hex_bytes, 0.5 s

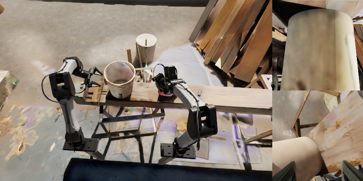R 135 757 557, -38 72 58, 55 68 -48, 56. L -257 802 608, 84 53 -2, 3 -1 100, 98. Camera 925, 1 84 54, 100 -1 0

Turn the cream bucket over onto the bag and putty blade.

6D180DAE7A9E59483D4907ED80685380D804802006
